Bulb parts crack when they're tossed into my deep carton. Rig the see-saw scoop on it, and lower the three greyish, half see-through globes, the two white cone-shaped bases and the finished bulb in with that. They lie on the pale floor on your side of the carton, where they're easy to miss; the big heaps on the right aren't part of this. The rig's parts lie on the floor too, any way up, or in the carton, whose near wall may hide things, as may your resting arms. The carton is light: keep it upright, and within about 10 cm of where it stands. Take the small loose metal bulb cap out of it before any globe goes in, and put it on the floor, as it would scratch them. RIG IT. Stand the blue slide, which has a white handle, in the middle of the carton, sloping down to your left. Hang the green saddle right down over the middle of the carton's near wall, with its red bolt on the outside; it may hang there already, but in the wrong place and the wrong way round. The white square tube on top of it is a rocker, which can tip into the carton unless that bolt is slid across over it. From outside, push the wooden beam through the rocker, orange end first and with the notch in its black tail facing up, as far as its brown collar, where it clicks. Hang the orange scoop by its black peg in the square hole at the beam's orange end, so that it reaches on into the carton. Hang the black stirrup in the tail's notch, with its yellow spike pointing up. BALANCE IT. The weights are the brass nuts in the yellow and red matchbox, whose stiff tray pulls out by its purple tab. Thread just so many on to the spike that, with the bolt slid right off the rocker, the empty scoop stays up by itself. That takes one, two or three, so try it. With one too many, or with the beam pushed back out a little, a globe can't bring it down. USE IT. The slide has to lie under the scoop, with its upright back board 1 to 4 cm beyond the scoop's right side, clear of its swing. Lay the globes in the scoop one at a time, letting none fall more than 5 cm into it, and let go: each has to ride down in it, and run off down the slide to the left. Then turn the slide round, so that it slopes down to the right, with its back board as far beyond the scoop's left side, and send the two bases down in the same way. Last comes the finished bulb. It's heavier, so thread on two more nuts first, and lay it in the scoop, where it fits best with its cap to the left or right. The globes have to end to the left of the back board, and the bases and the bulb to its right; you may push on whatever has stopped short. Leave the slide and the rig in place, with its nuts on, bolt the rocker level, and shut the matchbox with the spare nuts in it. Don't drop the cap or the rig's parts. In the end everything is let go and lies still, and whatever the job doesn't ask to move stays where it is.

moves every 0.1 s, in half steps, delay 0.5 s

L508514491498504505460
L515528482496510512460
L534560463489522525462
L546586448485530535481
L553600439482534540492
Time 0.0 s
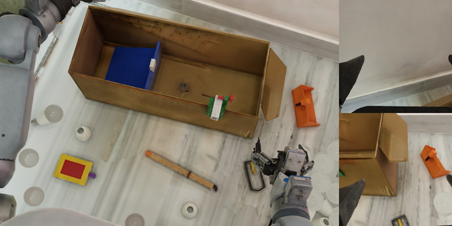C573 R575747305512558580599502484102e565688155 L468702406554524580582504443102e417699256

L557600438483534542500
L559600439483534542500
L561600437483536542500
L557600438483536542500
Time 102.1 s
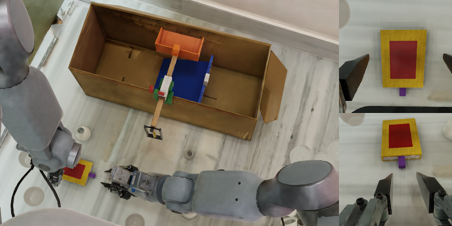C573 R454795288426564522528500596032e571681260 L427793297483598505529500596091e435633322

R496504506 L501508502
L504500501
L504500501
hold
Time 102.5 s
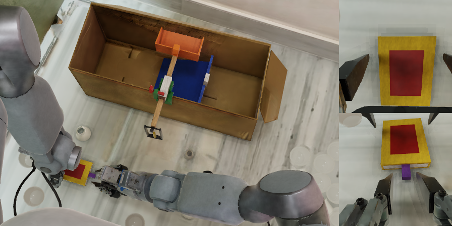C573 R447801290426564521528500596032e564686257 L426802297483598505529500596091e436640321

R500500500500500500468 L503500501502500499468
R500500500500500500468 L503500501502500499468
R500500500500500500480 L499500498500500500477
R500500500500500500489 L500500500500500500489
R500500500500500500489 L500500500500500500489
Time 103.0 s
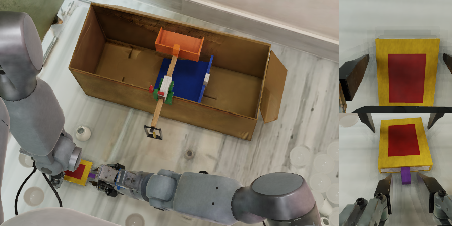C573 R446802290426564522528500596032e562687256 L426803298483598505529500596091e436642320

R500500500500500500489 L500500500500500500489
hold
hold
hold
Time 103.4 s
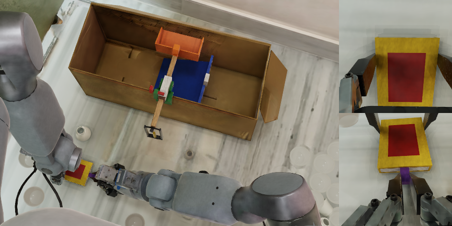C573 R446802290426564522529500596011e563687256 L426803298483598505529500596072e436642320

hold
R517500494
R534500488
R544500487
R546500486e543500479
R546500486e547502476
R544500487
R544500487
R546500486
R544500487
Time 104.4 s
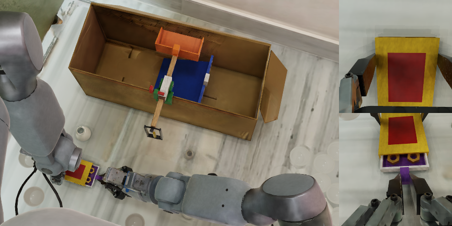C573 R454802288426564522528500596011e568686255 L426803298484598505529500596072e436642320

R540500488
R523500494e520500485
R508500499e509504489
hold
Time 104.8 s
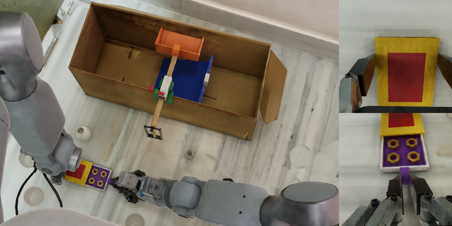C573 R463802285426564522529501596011e576686251 L426803298484598505529500596072e436642320

hold
hold
R501500502500500500521 L499500498500500500521
R501500502500500500521 L499500498500500500521
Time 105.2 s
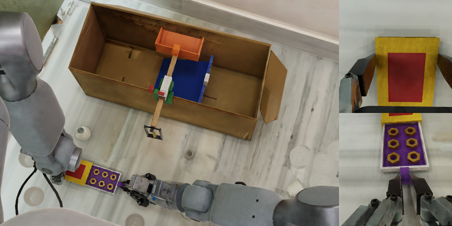C573 R468802284426564522528500596011e580685249 L426803298484598505529500596072e436642320

R500500500500500500517 L500500500500500500516
R499500498500500500505 L500500500500500500505
hold
hold
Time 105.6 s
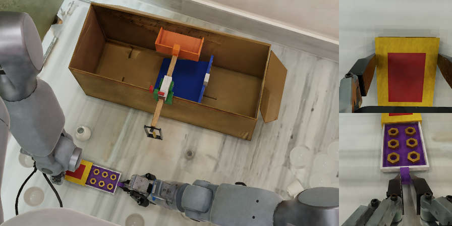C573 R468802284426564522528500596014e581685249 L426803298483598505529500596075e436642320

hold
R511490496 L504484499
R523480492 L506470498
R534470495 L508456499
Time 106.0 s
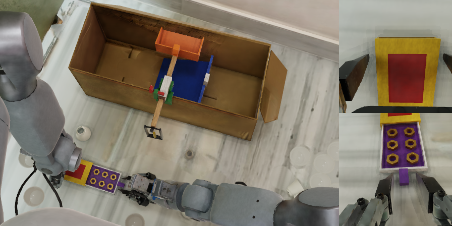C573 R468802284426564522528500596031e582684249 L426803298483598505529500596091e436641320

R537464491 L508448499
R531470491 L508454499
R523476492 L506464500
R511486494 L500480500
R504496499 L498492501
hold
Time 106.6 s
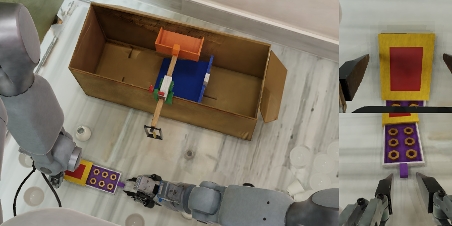C573 R475797282426564522529501596031e587681248 L427796297483598505530500596091e436636321

hold
hold
hold
hold
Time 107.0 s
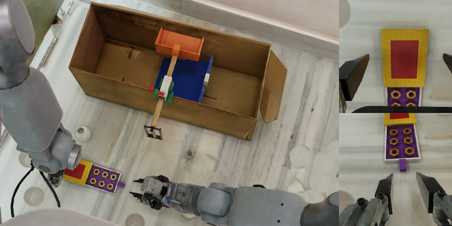C573 R477794281426564522529501596031e592678247 L428791297483598505530500596091e435631322

hold
R512488504500498500500 L514502493497502491460
R523476505499496503500 L531504485494504483460
R544446519499488504500 L556506472486506467460
R558422529498480507500 L583508465481508451462
R568406551500476506500 L584512467480506448474
R568404555502474506500 L586518466479508446486
R567404559502472506500 L571526471482508453500
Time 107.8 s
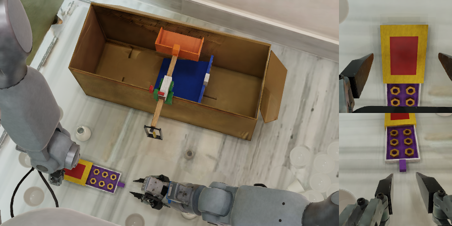C573 R480792281425563520527501596031e595675248 L431792296490599504530499595062e433631322

R568406561500472506500e517422537 L555532481485506463500
R568408570500476506500e510428537 L534530488491504474500
R572414568501478504500 L515526495495502485500
R572422573499486503500 L504514499498500494500
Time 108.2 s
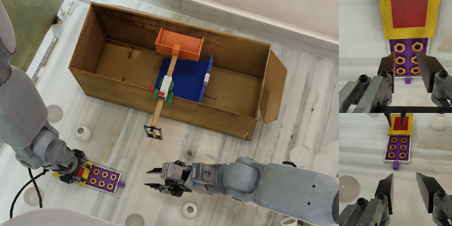C573 R492775287420560505509503599031e603662252 L451793287529595488536501593025e427634320

R571424583496494501500 L503506501
R560458583495520498500 Le481502494
R547492581494544496500 Le478502493
R532512550490544497500
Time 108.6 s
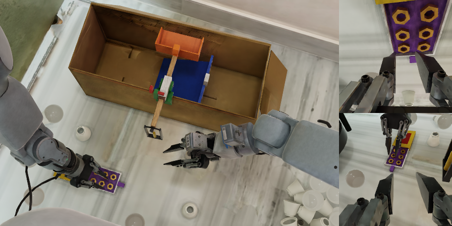C573 R505756297418556488489505599031e607649258 L459798284547586480539500592025e423643317

R517512538491536499500
R509502526494520500500e505496496
R509494520496510501500e499492504
R509496514 Le484500495
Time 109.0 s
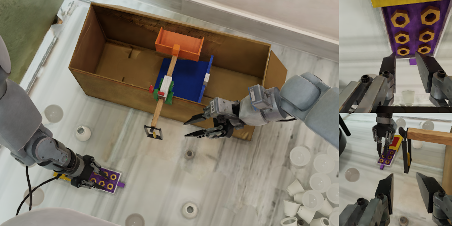C573 R518747314418556497503509600031e609643259 L459799284547586480539500592025e421644316

R506500504 Le484500495
hold
hold
hold
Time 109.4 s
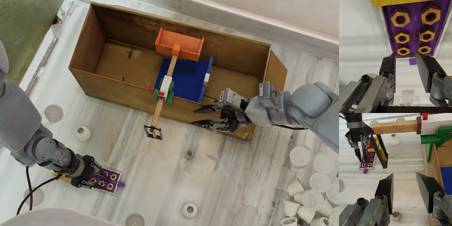C573 R521748321418557509520514597031e611643256 L460799284548585480539500592025e420645316

L503506497
L506512494
L504508494
L504502499
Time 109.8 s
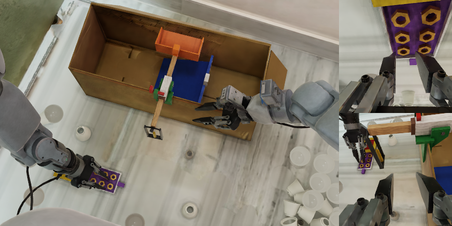C573 R521748321418557509521514597031e611642256 L460799284548585480539500592025e419645316

hold
hold
L507508502
L511516501
L508512497
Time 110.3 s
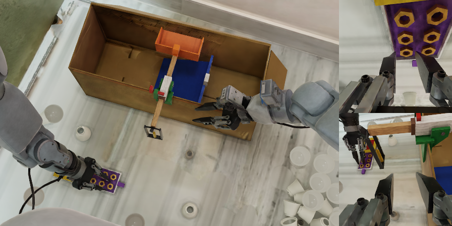C573 R521748321418557509521514597031e611642256 L460800283548586479539500592025e419646315

L501504497
hold
hold
L499500498500500500481
L499500498500500500481
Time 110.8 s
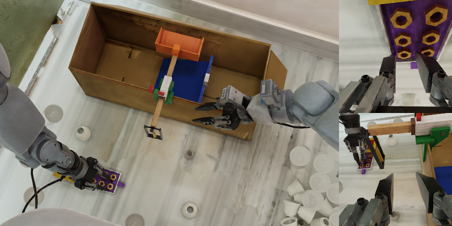C573 R521748321418557509521514597031e611642256 L462802283548586480539500592025e420648315

L499500498500500500488
L499500498500500500490
L499500498500500500490
L500500500500500500490
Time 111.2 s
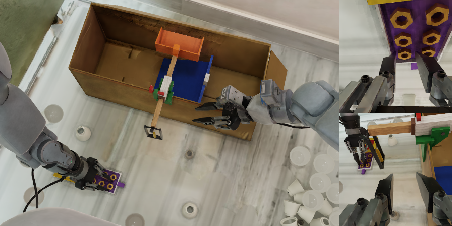C573 R521748321418557509521514597031e611642256 L462802283548586480539500592019e420648315

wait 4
L504478499
L506456498
L527432505499478509490
L545420508498454520490
L585408500496450518490
L608408499494454519490
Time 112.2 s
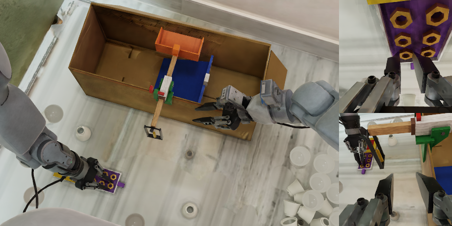C573 R521748321418557509521514597031e611642256 L462801282547586480539500592017e419645316

L619410508495458516490
L624412510498460513490
L617418515502456512490e552480516
L613418516506452511490e560490515
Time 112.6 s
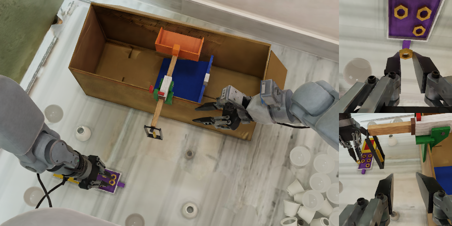C573 R521748321418557509521514597031e611642256 L468788284539592491513505599017e418635318

L586428521510450505490
L567438523515450499490
L530456519515448495490
L515462520517448488490
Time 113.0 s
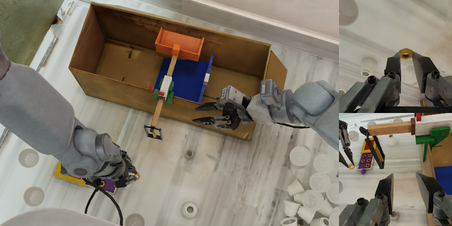C573 R521748321418557509521514597031e611642256 L489772287527596501477506597017e423629320

L486474522517448488490
L479480524518450485490
L472486529518450483490
L469490532517450481490
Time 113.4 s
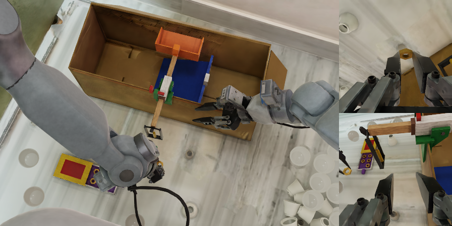C573 R521748321418557509521514597031e611642256 L502759294522595521442495581017e428631321

L475496532516458484490e483534487
L481502530513466487490
L489502525508478491490
L496502518504486494490e473528482
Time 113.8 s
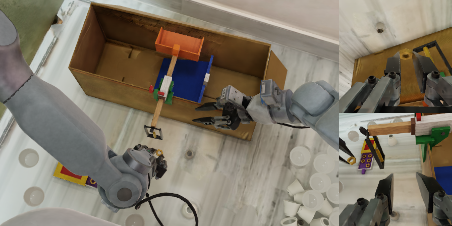C573 R521748321418557509521514597031e611642256 L498755300520589542415494553017e425639319

L498498513503492497490e476522485
L497502503
hold
hold
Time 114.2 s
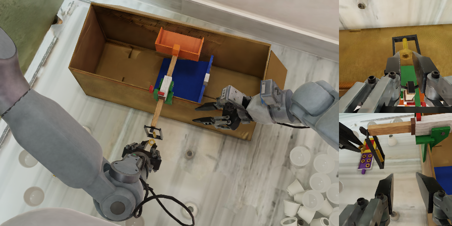C573 R521748321418557509521514597031e611642256 L494754306516583554405499530017e422646316

hold
hold
hold
hold
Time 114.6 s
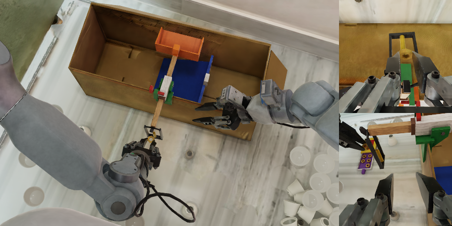C573 R521748321418557509521514597031e611642256 L494754308515582556404500527017e419649314

hold
L505500515
L510502528
L511502532
L507504527e477510489
L503502514e479512488
L499504503
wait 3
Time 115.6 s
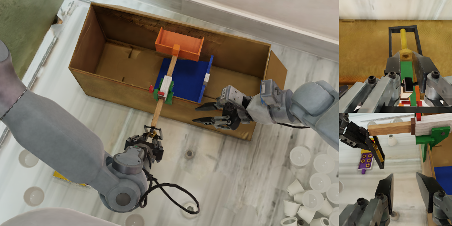C573 R521748321418557509521514597031e611642256 L496755313515581556404500527017e419648314

L501502497
L501502496
hold
Le494506494
Le494506496
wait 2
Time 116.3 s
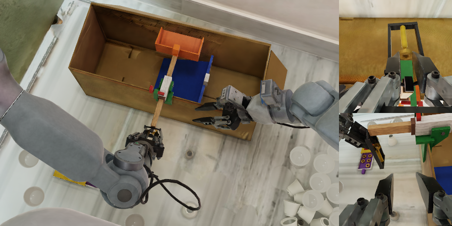C573 R521748321418557509521514597031e611642256 L496755313515582556404500526017e417650313

hold
hold
L500502500
L500506500
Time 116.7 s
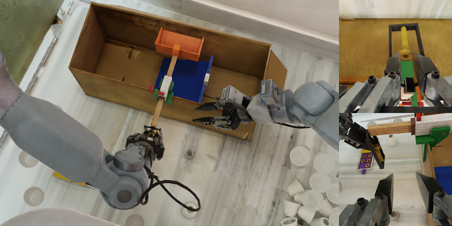C573 R521748321418557509521514597031e611642256 L496755313516582556404500527017e416651313

L500512500e488516489
L503516501e487522486
L500520500
L500522500
L502524499
L502516499
L502506499e494508494
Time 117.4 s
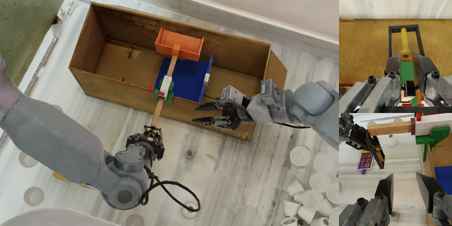C573 R521748321418557509521514597031e611642256 L496757313515582556404500527017e415653311

hold
hold
hold
hold
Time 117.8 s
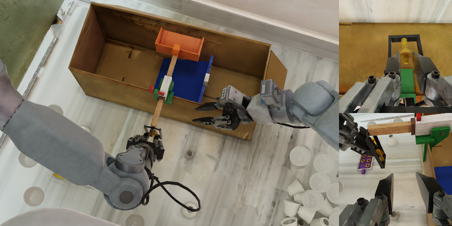C573 R521748321418557509521514597031e611642256 L496761313515582556404500526017e415655310

L498500501500500500514
L498500501500500500505
hold
hold
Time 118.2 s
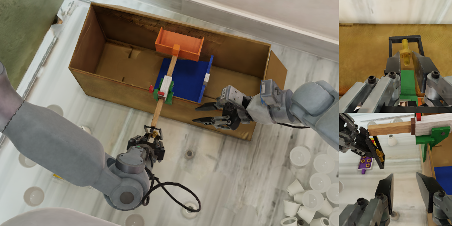C573 R521748321418557509521514597031e611642256 L496761313516582556404500527017e415656310

hold
hold
hold
L499486490
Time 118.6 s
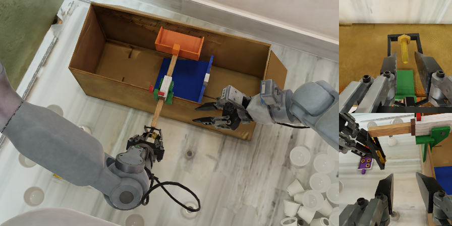C573 R521748321418557509521514597031e611642256 L496761313515582556404500526022e414656309

L495472480
L497468478
L495472480
L496484489e490502495
L499494496e492504494
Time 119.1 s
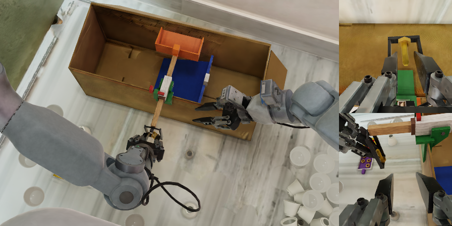C573 R521748321418557509521514597031e611642256 L496760313515582556404500527022e414656310

hold
hold
hold
hold
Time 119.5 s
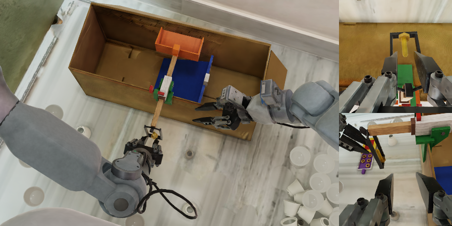C573 R521748321418557509521514597031e611642256 L495755309516581556404500527022e413655310

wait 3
L499508498500504500500e501498502
L502526493500512500500e508496504
L499554490503524501500e516494509
L492578484503536503500e524494513
L476596474503544508500e529492516
L457604468503552509500e534488518
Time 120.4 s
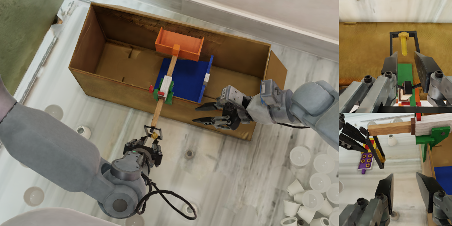C573 R521748321418557509521514597031e611642256 L495755308516582555404500527022e413655309

L436608463499558511500e536486517
L410604461496558514500e534482518
L395592466494558515500e533482516
L387578471493556515500e531484515
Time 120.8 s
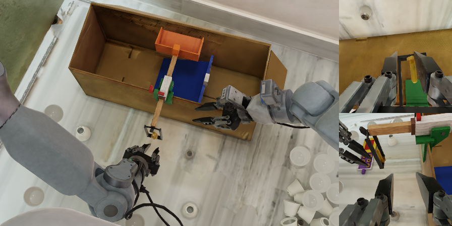C573 R521748321418557509521514597031e611642256 L495769304529581551413500550022e416654311

L386560482493546517500e525484512
L404540491494536515500e520488510
L440522497496522508500e515492506
L474508505499508504500e507496502
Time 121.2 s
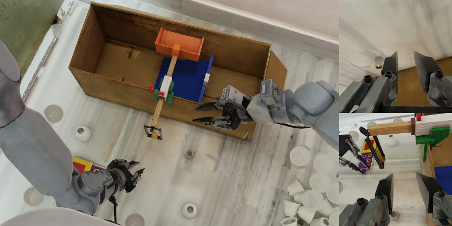C573 R521748321418557509521514597031e611642256 L481790293542585532442498582022e423651314

L495500504
L503498503
L503498503
hold
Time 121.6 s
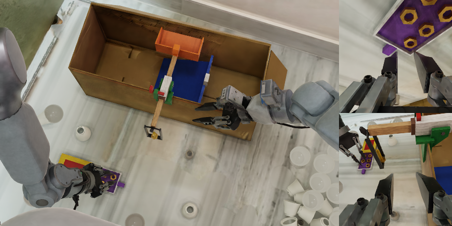C573 R521748321418557509521514597031e611642256 L463799289540590517465498594022e427649316

hold
hold
hold
hold
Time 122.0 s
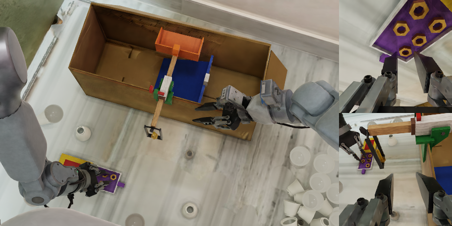C573 R521748321418557509521514597031e611642256 L462799289540590516466498594022e427649317

L505508502500500500504
L508514506
L506510504e485508493
L500504500e481504494
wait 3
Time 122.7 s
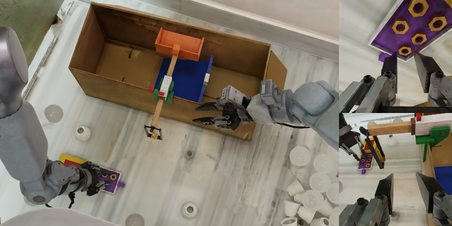C573 R521748321418557509521514597031e611642256 L463800290540590516466498594024e427649316

hold
hold
hold
hold
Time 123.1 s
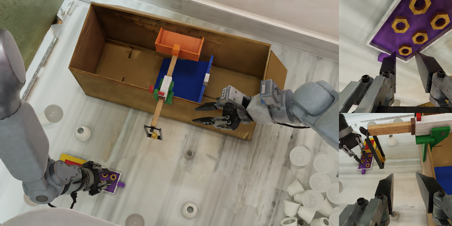C573 R521748321418557509521514597031e611642256 L463800290540590516466498594025e426650316

hold
L501510502
L501518502
L502512499
L504504499e488504496
Le488502496
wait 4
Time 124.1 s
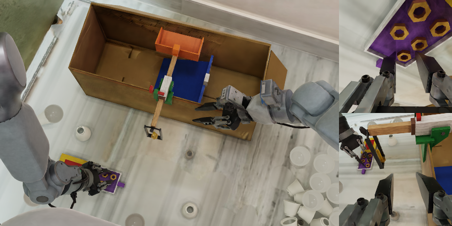C573 R521748321418557509521514597031e611642256 L463802290539590517466497594025e425651315

hold
L504502499500500500481
L504502499500500500481
L501502497500502500487
L501502497500502500490
L501502497500500500490
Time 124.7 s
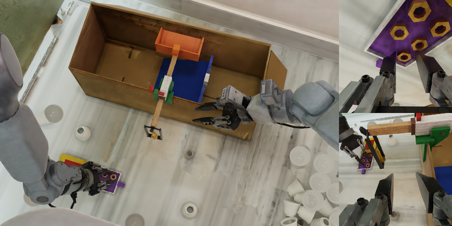C573 R521748321418557509521514597031e611642256 L463802290539590517466498594025e424651315

L501502497500500500490
hold
hold
hold
